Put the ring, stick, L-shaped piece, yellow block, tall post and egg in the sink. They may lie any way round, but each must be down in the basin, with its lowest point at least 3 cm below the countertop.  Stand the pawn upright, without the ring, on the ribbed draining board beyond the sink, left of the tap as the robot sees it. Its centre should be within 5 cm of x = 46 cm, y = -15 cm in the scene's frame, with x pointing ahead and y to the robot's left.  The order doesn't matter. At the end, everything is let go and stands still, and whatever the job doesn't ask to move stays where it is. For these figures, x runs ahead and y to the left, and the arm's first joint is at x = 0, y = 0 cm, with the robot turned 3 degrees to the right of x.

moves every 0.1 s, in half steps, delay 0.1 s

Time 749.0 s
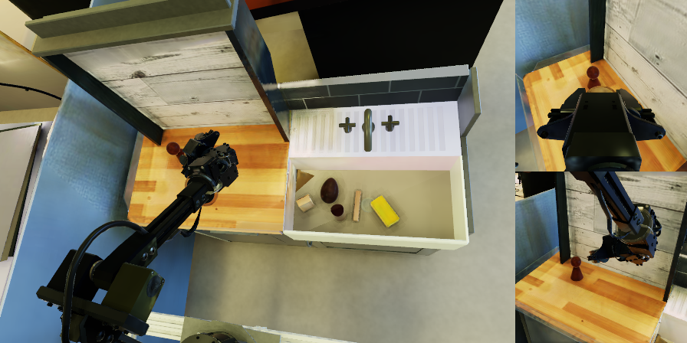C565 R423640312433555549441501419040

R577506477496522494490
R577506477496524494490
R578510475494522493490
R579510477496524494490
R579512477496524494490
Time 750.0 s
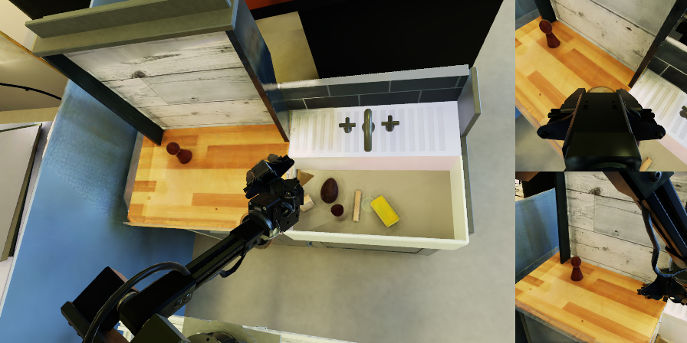C565 R458645301459566563417501444040

R552518490494518498490
R565522486493520497490
R576526485493524497490
R579528484493524497490
R577530483492524499490
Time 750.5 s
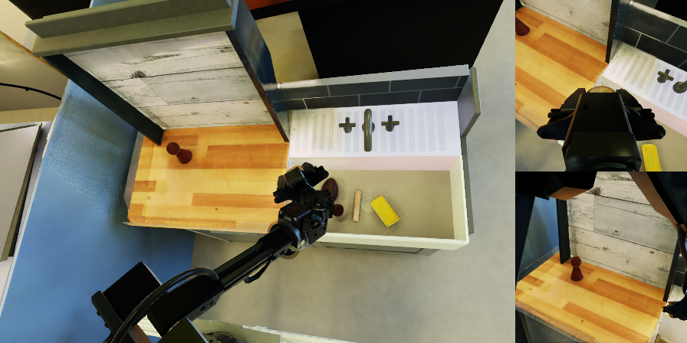C565 R472650298471570565409501458040

R576530485492524499490
R576534485492524499490
R574536486492522499490
R573536488492522499490
R572538489492522499490
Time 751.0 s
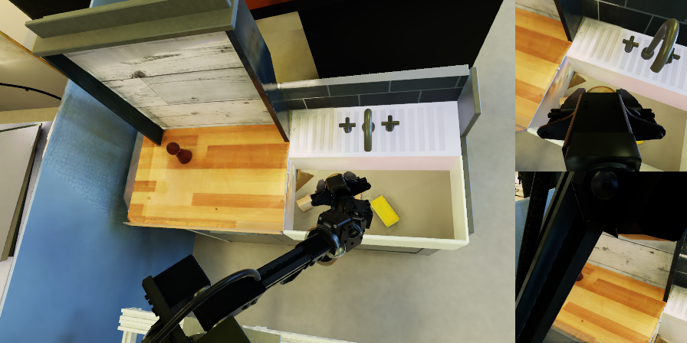C565 R490656295484575564403500476040

R571540491492522499490
R569540492491520501490
R566544493491520501490
R568546494494520499490
R563548494494518499490
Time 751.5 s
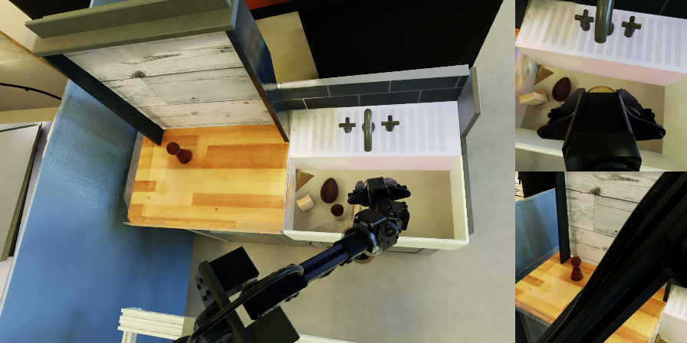C565 R507664294496579561400500494040

R563552496493518501490
R561556500493518501490
R556558500493518501490
R547562503493516501490
R536564502494512499490
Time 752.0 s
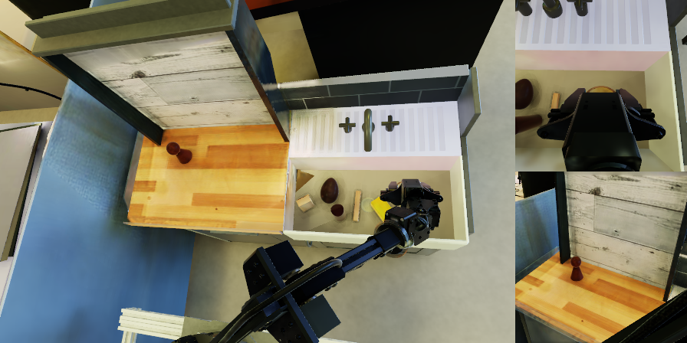C565 R522676294505582556401500510040

R527558503496510500490
R519544502497508503490
R509536504
R499532506
R496530505
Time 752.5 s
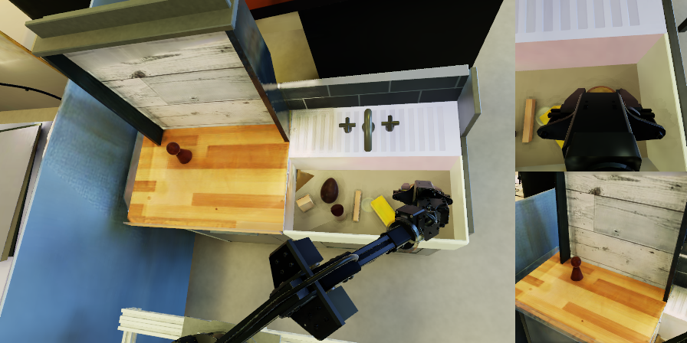C565 R527686295509584553401500517040

R495526507500498500490
R494522508
R494520508
R495520511
R495520511
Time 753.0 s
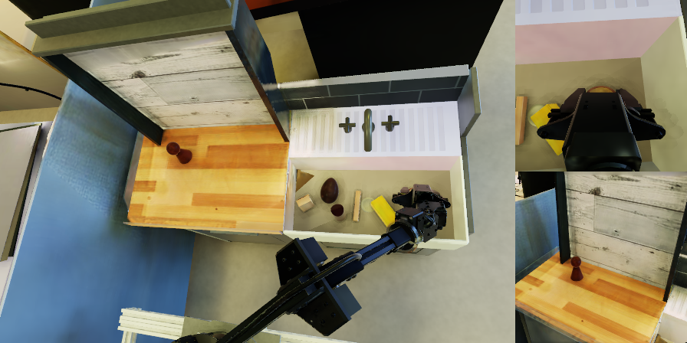C565 R528691294509585552401500516040

R494516508
R497510507502500501514
R497504507503500499514
R497504507501500498512
R495506507
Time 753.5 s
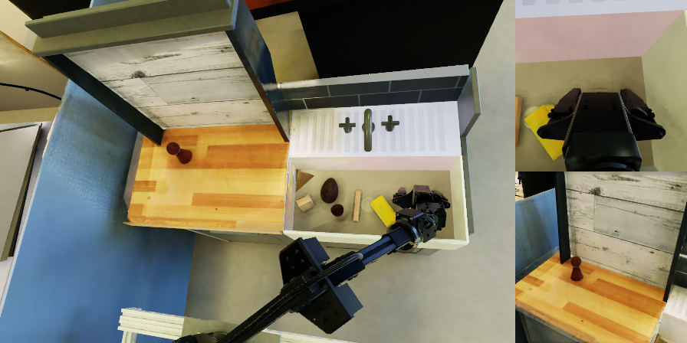C565 R528692295509585553401501516052

R498504506
R497504503
hold
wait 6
R499472502501502503500
R499444502
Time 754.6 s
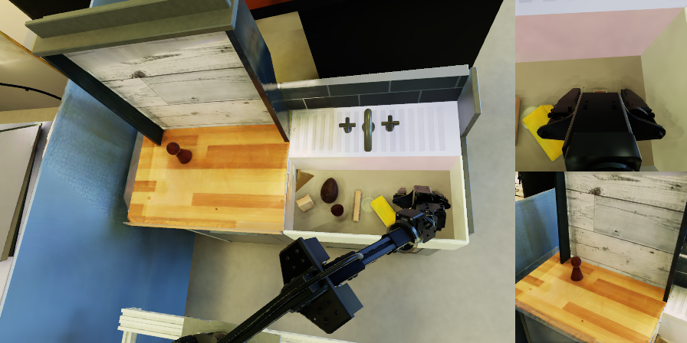C565 R528693294510585552402501517053

R495428502
R492420503
R465420500
R444414500501498498500
R426414505
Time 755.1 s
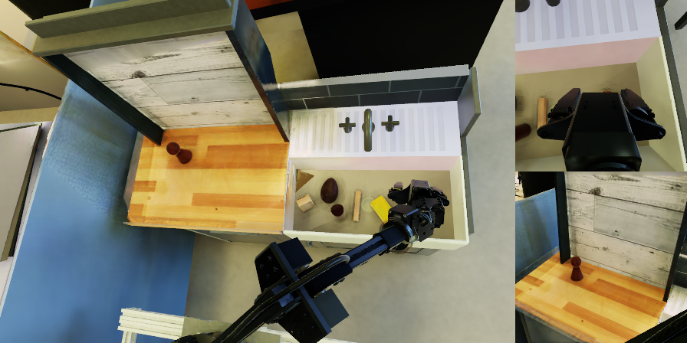C565 R523678294510585552402499520053

R420416509
R412422512
R408428513
R414440513499494497500
R425450513499492497500
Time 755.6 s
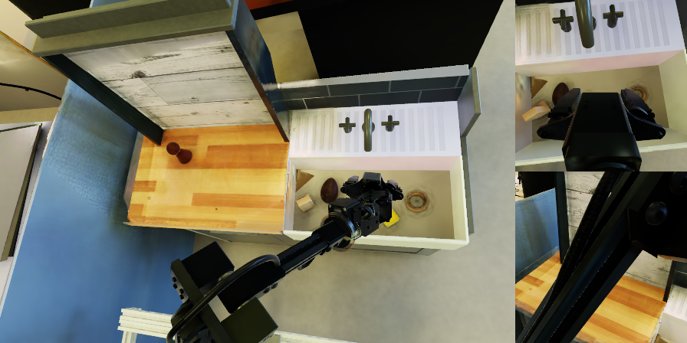C565 R503661295510585552402499520053

R432458512497488497500
R431466509492486499500
R427466512489484500500
R425466513489480500500
R425468513487478499500
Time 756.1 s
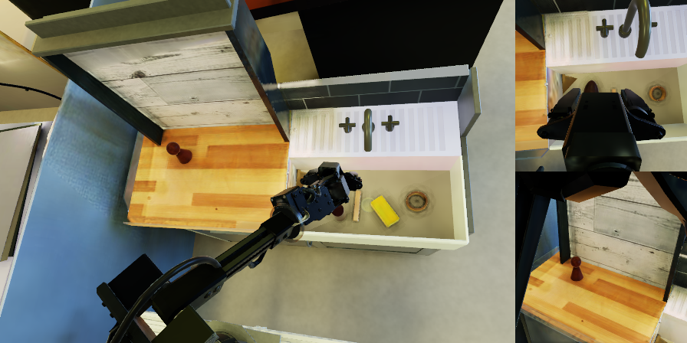C565 R487653297507588548401499515053

R423470513486478498500
R425472513487480499500
R423472517488478497500
R425472518486478496500
R426472521488478497500
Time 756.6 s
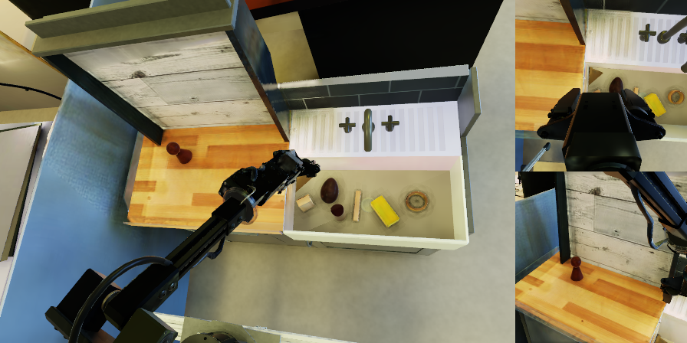C565 R469648300500593537400499501053

R425478522486476496500
R424484520485476496500
R425490518484478497500
R425492518485478496500
R424488520485478494500
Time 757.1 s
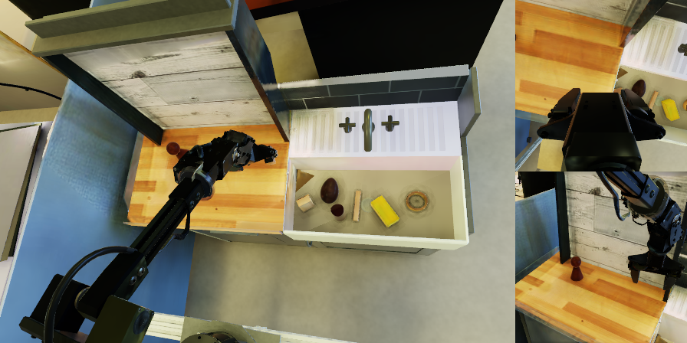C565 R452643304495597525401499486053

R425492518485478496500
R426494521485478494500
R426496521485480494500
R426498521487480494500
R428500521488480493500
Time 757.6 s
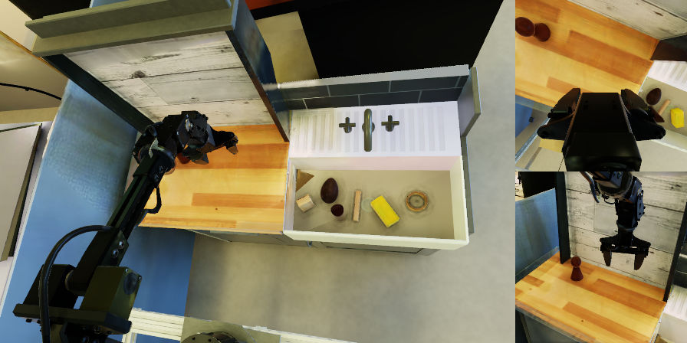C565 R434641309495599512404498472053

R428502521488482493500
R430504522488484493500
R428508521490486493500
R429512524494488493500
R432514521494490493500
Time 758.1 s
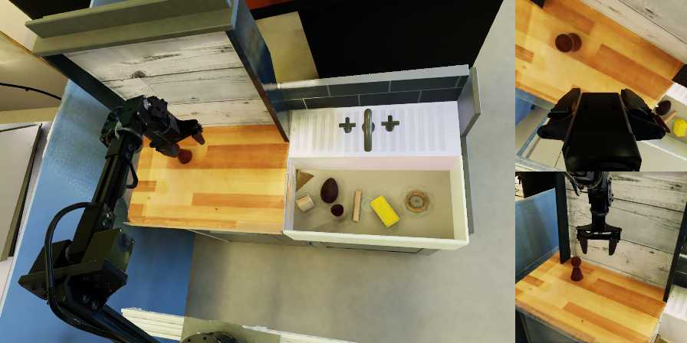C565 R417642316497600503408498462053

R432518521495492496500
R439524522497496497500
R447526517
R463518510
R475520509500496496500
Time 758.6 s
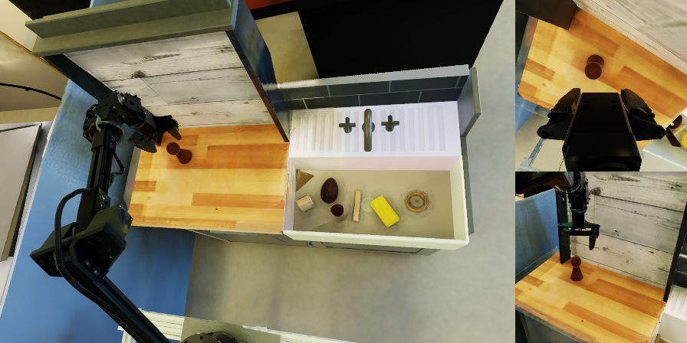C565 R402646321498600500409498459053

R481520509
R485520509
R491516505502500496500
R497514501
R503514499
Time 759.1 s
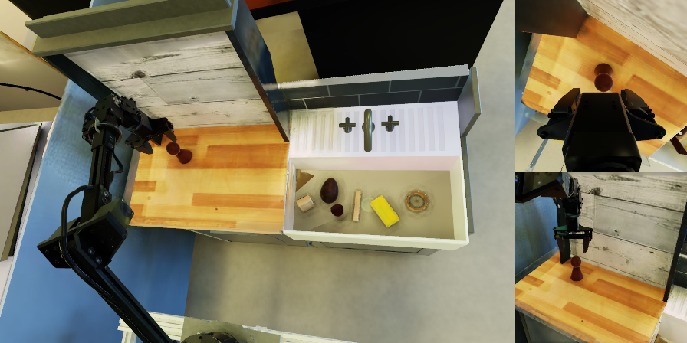C565 R397650322498600500409498459053

R504514500
R506516496497498497500
R504516495
R505516498
R505510498
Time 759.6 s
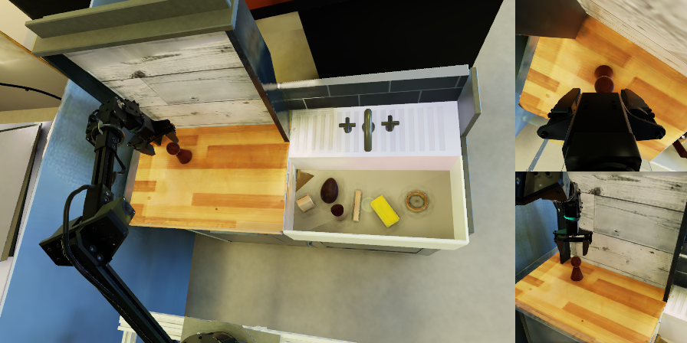C565 R397653323498600500409498459053

R505504498
R505502498
R504500500
R504502500
R503500499
hold
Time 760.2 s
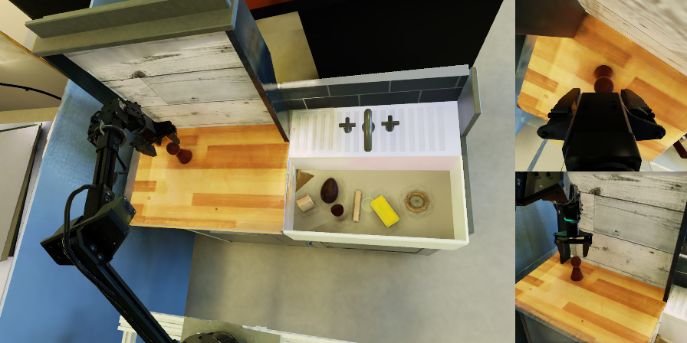C565 R397654322499600500409499459053

hold
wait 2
R510512502500502500500
R515522504
R516520503500504500500
R513518501
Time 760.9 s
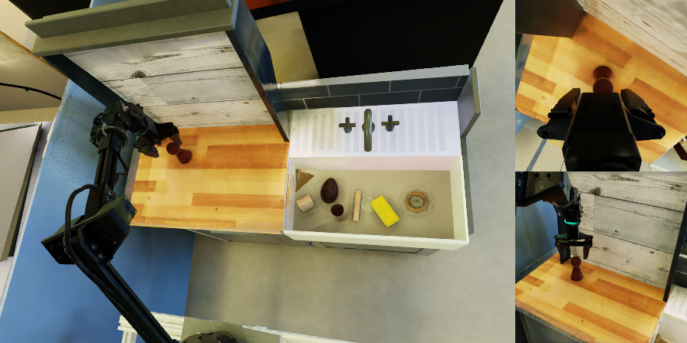C565 R397656322499600500409499458053

R510518502
R508518501
R506516501
R506516502
R506512502
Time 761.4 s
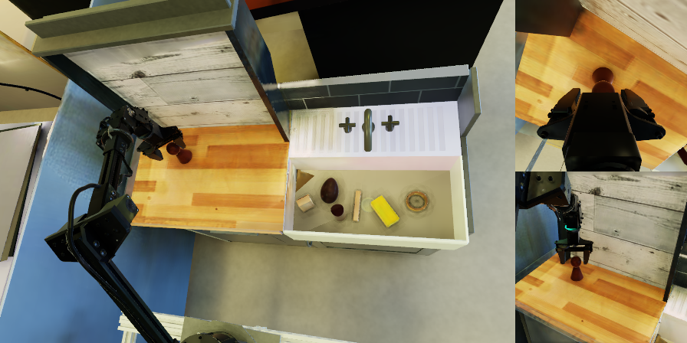C565 R398660322499600500409499458053

R506510502
R506510502
R506508502500502500460
R506504502500502500460
R506502502500502500462
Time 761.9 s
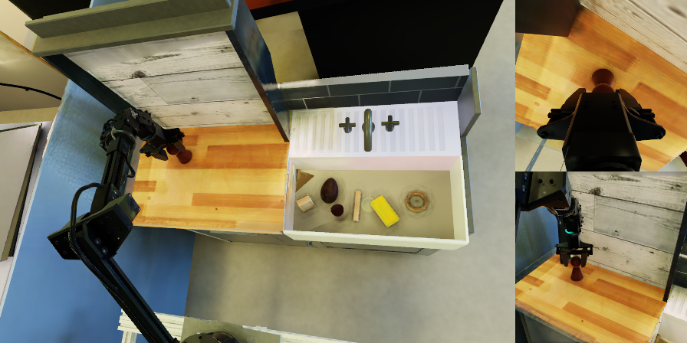C565 R398662322499600500409499458034

R507500503500502500471
R506500502500502500471
R506500502500502500471
R506500502
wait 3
R502468505502500501490
R499434508504502502490
R515422500502506501490
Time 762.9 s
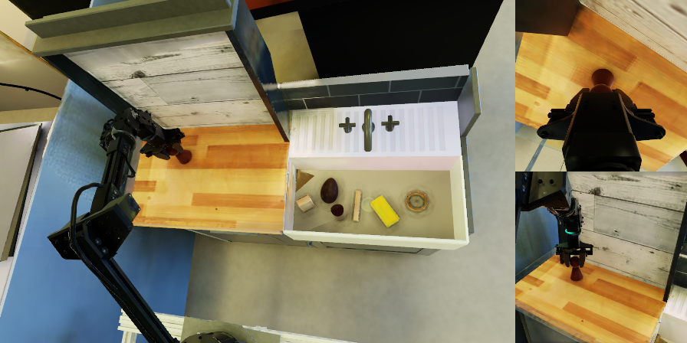C565 R398661321500600498409499458029

R526412500506508501490
R553416492504510502490
R576422485502512501490
R583434483504514502490
R580446486504514502490
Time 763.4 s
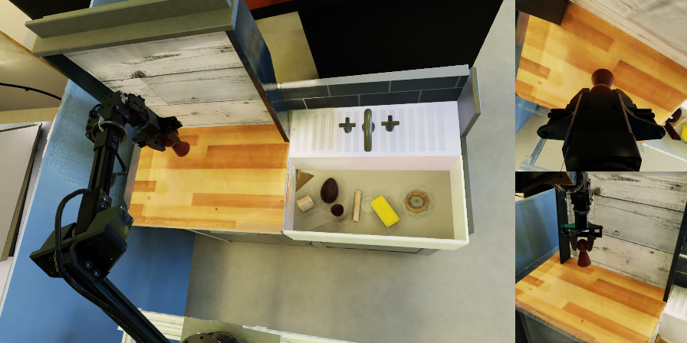C565 R407644319500600499407499464029

R574458484502512501490
R571464482502512501490
R575466482502514501490
R575470482502514501490
R577472483504514502490
